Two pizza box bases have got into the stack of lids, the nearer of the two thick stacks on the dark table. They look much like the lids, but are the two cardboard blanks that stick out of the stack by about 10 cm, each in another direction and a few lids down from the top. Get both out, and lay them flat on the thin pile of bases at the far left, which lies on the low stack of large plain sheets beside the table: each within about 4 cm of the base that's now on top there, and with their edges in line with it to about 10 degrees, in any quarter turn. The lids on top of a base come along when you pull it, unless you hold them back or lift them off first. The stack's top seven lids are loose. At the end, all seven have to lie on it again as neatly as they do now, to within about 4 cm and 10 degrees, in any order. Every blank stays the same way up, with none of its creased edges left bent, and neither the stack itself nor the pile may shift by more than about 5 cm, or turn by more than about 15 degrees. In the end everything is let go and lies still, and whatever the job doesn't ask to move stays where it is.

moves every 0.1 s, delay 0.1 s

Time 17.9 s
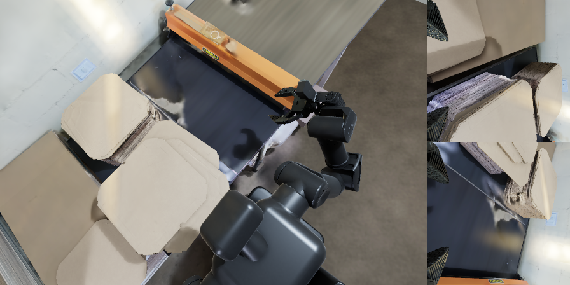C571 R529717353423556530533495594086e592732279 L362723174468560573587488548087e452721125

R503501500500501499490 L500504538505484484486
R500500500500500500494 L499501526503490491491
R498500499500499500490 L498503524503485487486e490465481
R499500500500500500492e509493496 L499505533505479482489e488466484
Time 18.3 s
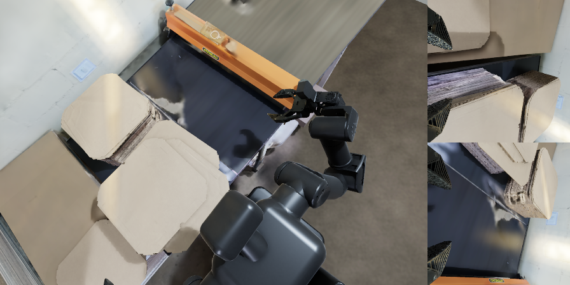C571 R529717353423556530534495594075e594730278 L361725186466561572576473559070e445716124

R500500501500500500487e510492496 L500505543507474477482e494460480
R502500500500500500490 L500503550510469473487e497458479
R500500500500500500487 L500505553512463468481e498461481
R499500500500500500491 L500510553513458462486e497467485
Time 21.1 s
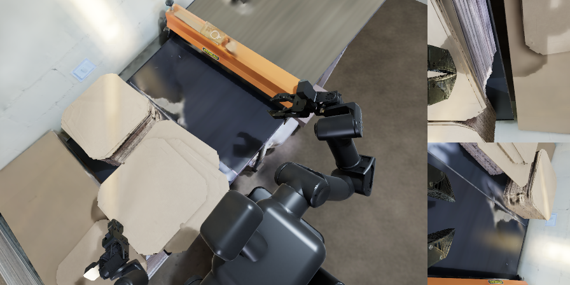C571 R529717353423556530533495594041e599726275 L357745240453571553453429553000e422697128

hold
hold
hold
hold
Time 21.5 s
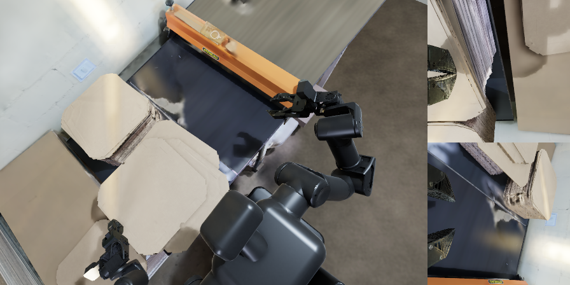C571 R529717353423556530533495594041e599726275 L357745240453571552453429553000e423697128

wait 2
R498502499e501499501
R492507495498498500500e502498500
R485514488494494500500e503497500
R479521482492491501500e504496499
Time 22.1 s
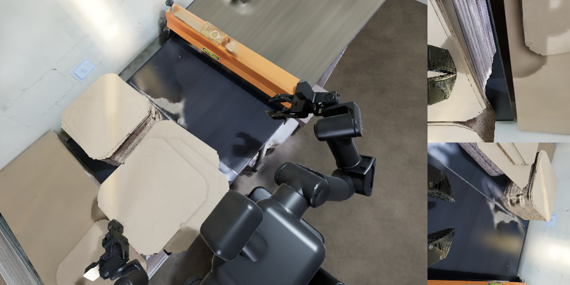C571 R527719351422556527531497595041e600726275 L357746240453571552453429553000e423697128

R474525476490489502500e506494497
R470530467486488503500e507493496
R468532460484488503500e508492496
R467532453482488504500e509491495
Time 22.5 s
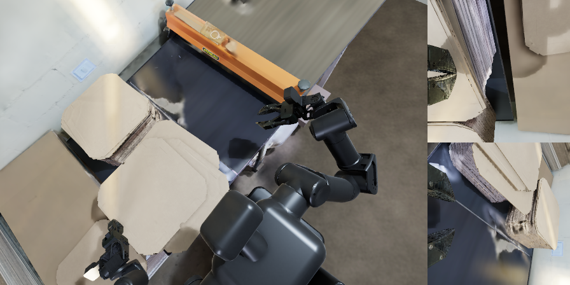C571 R517727343417556510518510598041e601724274 L357746240453571552453429553000e423697128

R468531446479488506500e510489494
R470528441476490507500e510489493
R474524439474492506500e510488493
R477518439473494506500e510488493
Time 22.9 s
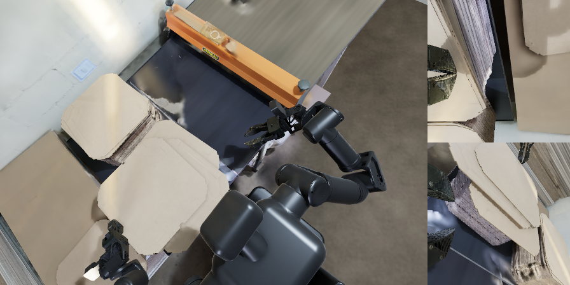C571 R502738319413544478499542591041e605719271 L357746240453571552453429553000e423697128

R480513442471497506500e510487493
R483509445469500505500e510486492
R487507450469502503500e509486492
R490506457469504502500e509486491
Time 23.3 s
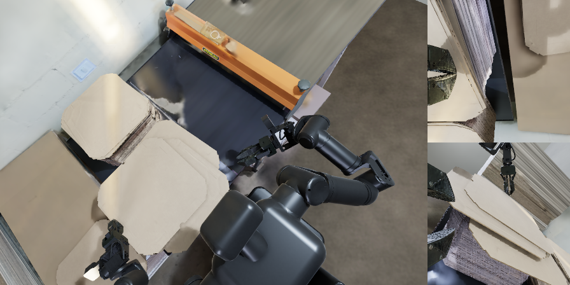C571 R494742299410525463491570570041e609715269 L357746240453571552453429553000e423697128

R493505464470506500500e508487492
R495507469471507498500e508487492
R497508475473507497500e507488494
R499509479476506496500e506489495
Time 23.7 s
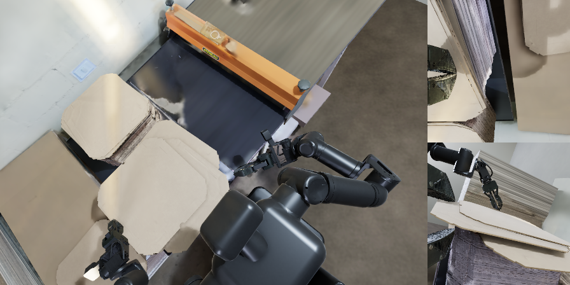C571 R489743284406506465494595532041e612710265 L357746240453571552453429553000e423697128

R500509484479505496500e505491496
R501508487483505496500e504492497
R501507490488504496500e503494497
R501505493492502498500e502497498
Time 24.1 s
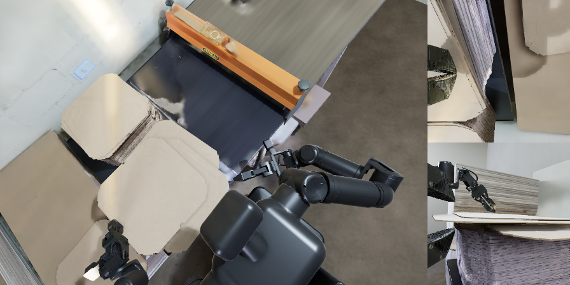C571 R489745280404502472500600508041e614706264 L357746240453571552453429553000e423697128

R500502497497500499500e500500500
hold
hold
hold
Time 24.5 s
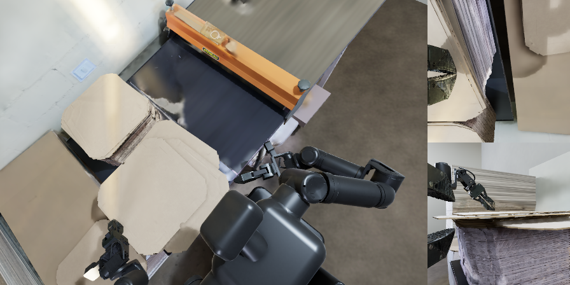C571 R489747278404503473503600501041e614706264 L357746240453571552453429553000e423697128

hold
R490500496500500501495 L500501500
R480500494500500501495 L500503500
R471499491500500501491 L500504500
R466499490500500501493 L501503500
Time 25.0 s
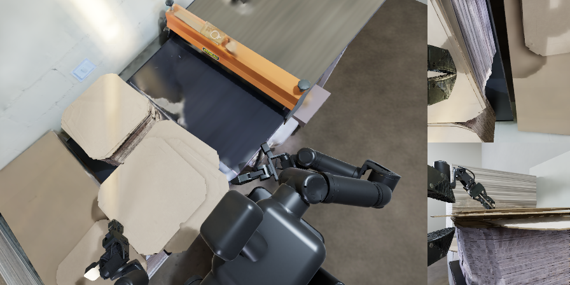C571 R484747276404503473503600501037e612709264 L357746240453571552453429553000e423697128

R471498491499500501492 L501503500
R477497494499500501495 L501505500
R487498497500500501469 L501504500
R495498499500500501470 L501504500
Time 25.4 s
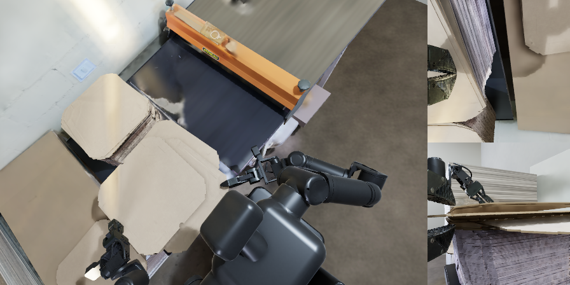C571 R475748273404503473503600501030e608716265 L357746240452570553454429553000e423697127

R499499500500500500479 L501504499e502504500
L502504499e503505500
L502504499
L502504499
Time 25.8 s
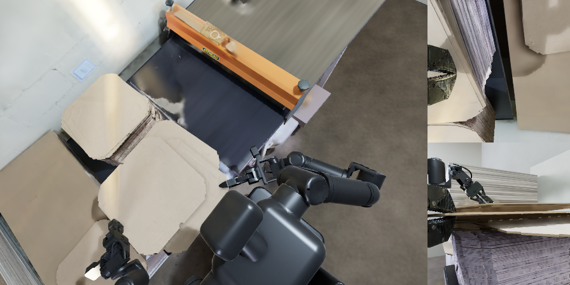C571 R473747273404503472503600501004e608717265 L357746240452570553454429553000e423699128

L502504499
L502504499
L502504499
L502504499
L502504499
L502504499
L502504499
L502504499
L502504499
L502504499
L502504499
L502504499
L502504499
L502504499
R502494503501500499497 L502504499
R504488505501500498497 L502505499
R511485512501501497497 L502505499
R517484516501502496497 L502505499
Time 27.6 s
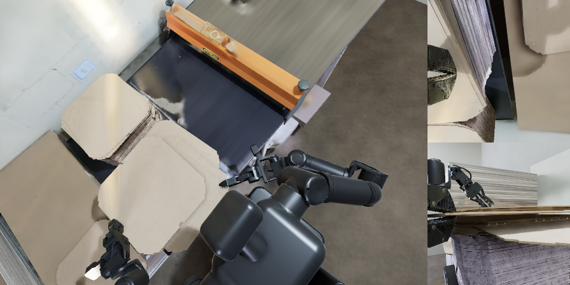C571 R474744275404505473505600502004e609714266 L357746240452570553454428553000e423699128

R527491526501503498497 L502505498
R536499533500504500497 L501505498
R541502539499505500497 L501505498
R542502540499506500497 L501505498
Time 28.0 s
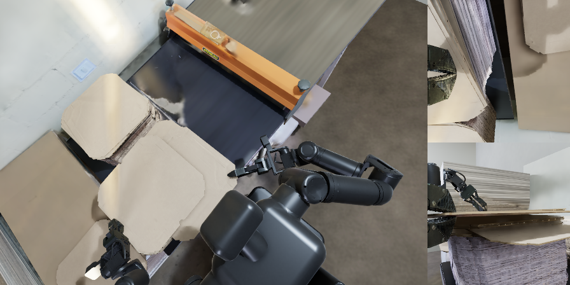C571 R485741286403507477506600502004e614706266 L357746240452570553454428553000e423699128

R543502541500506500497 L501505498
R543502541500506500497 L501505498
R543503542500507500497 L501504498
R543503541500507501497 L501504498
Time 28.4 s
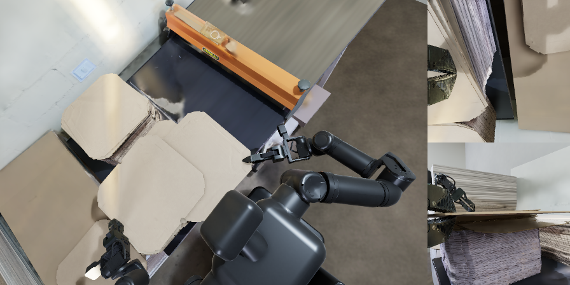C571 R502741301401506485506600502004e617699266 L357747240452570553454428553000e423699128

R543503541499508501497 L501504498
R543502541499508500497 L501504498
R543502540500509500497 L501504498
R544503539500509500497 L501504498
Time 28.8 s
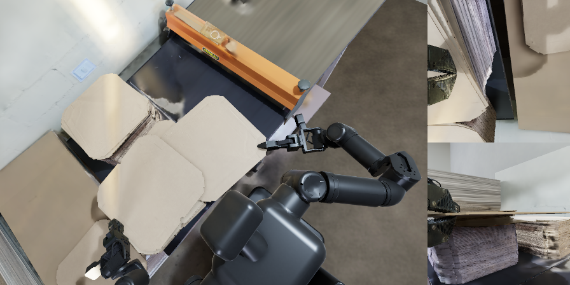C571 R519742317400504495504600500004e618695267 L357747240452570553454428553000e423699128

R539503533500508501497 L501504498
R533502529500507501497 L501504498
R523500521500505501497 L501504498
R516500516500504500497 L501504498
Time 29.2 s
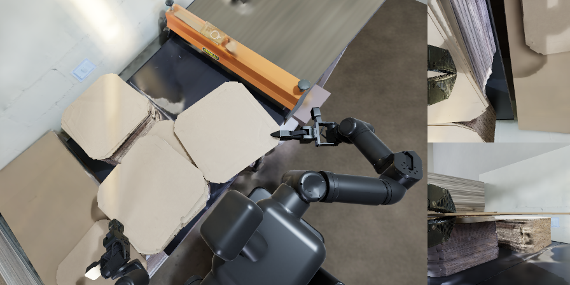C571 R534743330400503506503600500004e618694268 L357747240452570553454429553000e423699128

R508501508 L501503499
R503500503 L501503499
L501504498
L501504498
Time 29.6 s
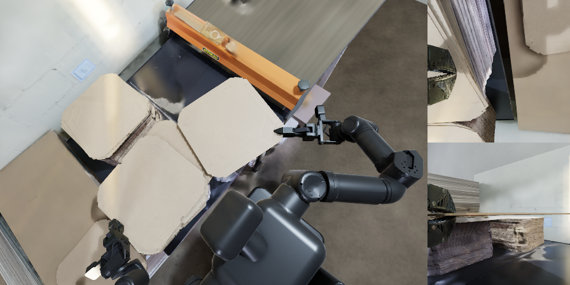C571 R536743333400503509503600500004e618694269 L357747240452570553454429553000e423699127

L501503499
L501503499
L501503498
L501504498
L501503499
L501503499
L501504498
L501504498
L501503499
R496489497500499501497 L502492497
R492478493500498502497 L502482495
R478477482501497502497 L509470487504504503514
R466482472500496502497 L514461481508508507507
R456489463500494502497 L521475467512510509510
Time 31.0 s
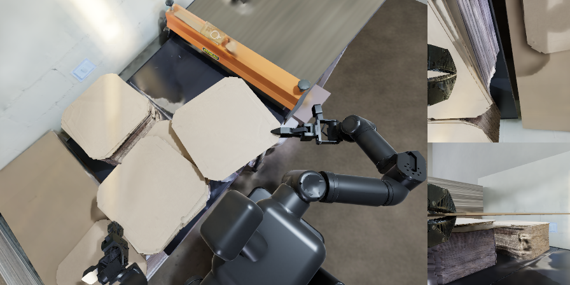C571 R530736328400501505501600500004e619692267 L361740237455569556456428554004e431703125

R452496460500493501497 L526486463515513511505
R450498459500493501497 L529496456516513510512
R450498459500494501497 L527497455516513509510
R449498459499494501497 L528498456516514508514
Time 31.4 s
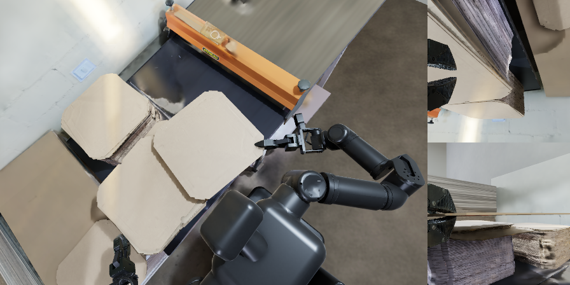C571 R511735313400501496501600501004e618695263 L374735224462548579478412543014e459712117

R449496459499493501497 L528498457516514507510
R449496459500493501497 L531498461516514506514
R449496458500493502497 L534498465516514505510
R449496458500493502497 L542496475516515504511
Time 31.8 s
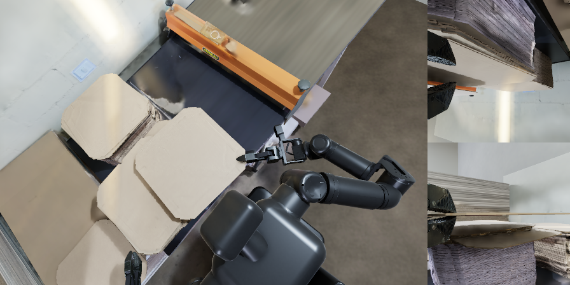C571 R491735298401501488501600501004e616702264 L389735209479525595494403524028e470713116

R448495458500493502497 L547495482516516503507e500514509
R451494461500493502497 L547495494513515502506e503510507
R455494464499493502497 L545497501508513501500
R466495474500495502497 L534496505506509501500
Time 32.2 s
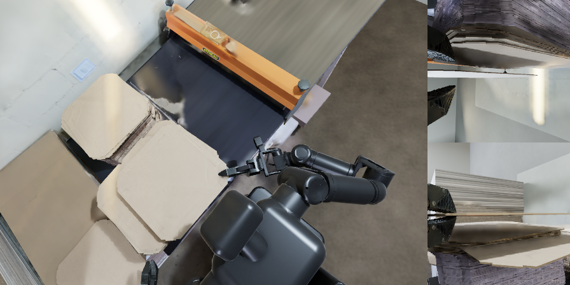C571 R472735282402501479501600500004e610712268 L409735203501506600498400506037e471718119

R475495481500496502497 L522495504505506501500
R487496491 L512497502502503501500
R495497497 L505499501
hold
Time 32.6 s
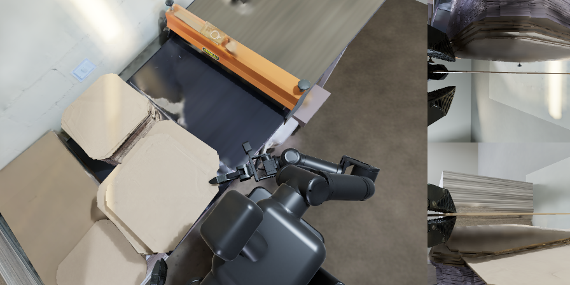C571 R464734276403500475500600500004e605720271 L417734204508501600499400501038e473719120

L499498500
L500498500
L499498500
L499498500
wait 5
L501500511
L502501521
